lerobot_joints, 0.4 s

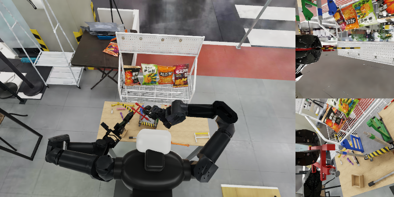R joints -111 -40 97 -127 58 -36 44, 424 48 354, 52 48 -70, -78 60 -17, 9. L joints 97 101 45 -144 154 -35 -48, 400 135 336, 80 -58 16, -13 8 99, 3. Camera -125 42 1408, 52 -1 -85, 2 -100 3
{"right_j1.pos": -111.0, "right_j2.pos": -40.0, "right_j3.pos": 96.6, "right_j4.pos": -126.9, "right_j5.pos": 57.8, "right_j6.pos": -36.3, "right_j7.pos": 44.2, "right_grip.pos": 10, "left_j1.pos": 96.8, "left_j2.pos": 101.3, "left_j3.pos": 44.9, "left_j4.pos": -143.5, "left_j5.pos": 153.6, "left_j6.pos": -35.1, "left_j7.pos": -47.7, "left_grip.pos": 4}

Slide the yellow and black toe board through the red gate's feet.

{"right_j1.pos": -111.0, "right_j2.pos": -40.0, "right_j3.pos": 96.6, "right_j4.pos": -126.9, "right_j5.pos": 57.9, "right_j6.pos": -36.1, "right_j7.pos": 44.3, "right_grip.pos": 0, "left_j1.pos": 96.0, "left_j2.pos": 101.0, "left_j3.pos": 45.3, "left_j4.pos": -141.9, "left_j5.pos": 154.0, "left_j6.pos": -31.6, "left_j7.pos": -47.8, "left_grip.pos": 0}
